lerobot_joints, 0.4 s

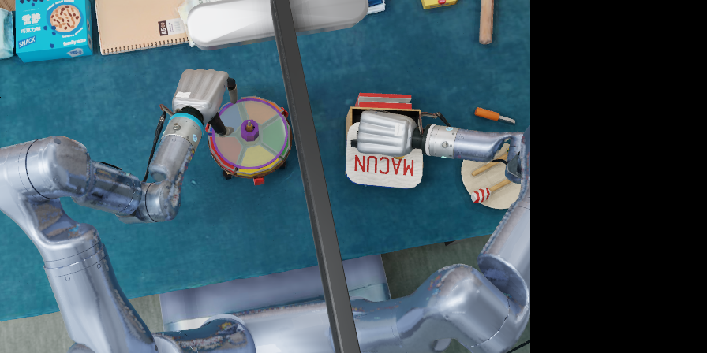R joints 48 -70 -15 -68 -119 68 -11, 375 -238 84, 17 -3 -99, 19 98 0, 13, tips -8 105 112, -23 115 143, -29 85 92, -45 83 82, -60 78 70. L joints -100 -61 7 -120 4 58 16, 417 44 221, -12 -47 -87, 96 -27 2, 49, tips -1 88 123, 15 128 146, 19 66 66, 34 65 59, 50 71 53. Camera -5 43 1221, 28 -4 -96, -15 -99 0
{"right_j1.pos": 47.9, "right_j2.pos": -70.1, "right_j3.pos": -15.1, "right_j4.pos": -67.7, "right_j5.pos": -118.6, "right_j6.pos": 68.1, "right_j7.pos": -10.7, "right_grip.pos": 14, "right_thumb_x.pos": -8.3, "right_thumb_y.pos": 104.6, "right_thumb_z.pos": 112.0, "right_index_x.pos": -22.8, "right_index_y.pos": 114.7, "right_index_z.pos": 142.9, "right_middle_x.pos": -29.5, "right_middle_y.pos": 84.8, "right_middle_z.pos": 92.0, "right_ring_x.pos": -45.0, "right_ring_y.pos": 82.8, "right_ring_z.pos": 82.0, "right_little_x.pos": -60.0, "right_little_y.pos": 77.9, "right_little_z.pos": 70.3, "left_j1.pos": -99.8, "left_j2.pos": -60.8, "left_j3.pos": 6.8, "left_j4.pos": -120.3, "left_j5.pos": 3.7, "left_j6.pos": 58.0, "left_j7.pos": 16.0, "left_grip.pos": 52, "left_thumb_x.pos": -1.2, "left_thumb_y.pos": 88.0, "left_thumb_z.pos": 123.1, "left_index_x.pos": 15.2, "left_index_y.pos": 128.1, "left_index_z.pos": 145.7, "left_middle_x.pos": 18.7, "left_middle_y.pos": 65.5, "left_middle_z.pos": 66.3, "left_ring_x.pos": 33.8, "left_ring_y.pos": 65.5, "left_ring_z.pos": 59.1, "left_little_x.pos": 49.9, "left_little_y.pos": 71.2, "left_little_z.pos": 53.2}

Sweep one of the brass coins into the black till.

{"right_j1.pos": 49.5, "right_j2.pos": -73.2, "right_j3.pos": -15.4, "right_j4.pos": -58.3, "right_j5.pos": -119.3, "right_j6.pos": 70.3, "right_j7.pos": -4.1, "right_grip.pos": 12, "right_thumb_x.pos": -8.3, "right_thumb_y.pos": 104.5, "right_thumb_z.pos": 112.0, "right_index_x.pos": -22.8, "right_index_y.pos": 114.9, "right_index_z.pos": 142.9, "right_middle_x.pos": -29.5, "right_middle_y.pos": 84.8, "right_middle_z.pos": 92.1, "right_ring_x.pos": -45.0, "right_ring_y.pos": 82.8, "right_ring_z.pos": 82.0, "right_little_x.pos": -60.0, "right_little_y.pos": 77.9, "right_little_z.pos": 70.3, "left_j1.pos": -99.8, "left_j2.pos": -60.8, "left_j3.pos": 6.8, "left_j4.pos": -120.3, "left_j5.pos": 3.7, "left_j6.pos": 58.0, "left_j7.pos": 16.0, "left_grip.pos": 58, "left_thumb_x.pos": -1.2, "left_thumb_y.pos": 88.0, "left_thumb_z.pos": 123.1, "left_index_x.pos": 15.2, "left_index_y.pos": 127.8, "left_index_z.pos": 145.7, "left_middle_x.pos": 18.7, "left_middle_y.pos": 65.5, "left_middle_z.pos": 66.3, "left_ring_x.pos": 33.8, "left_ring_y.pos": 65.5, "left_ring_z.pos": 59.1, "left_little_x.pos": 49.9, "left_little_y.pos": 71.2, "left_little_z.pos": 53.2}
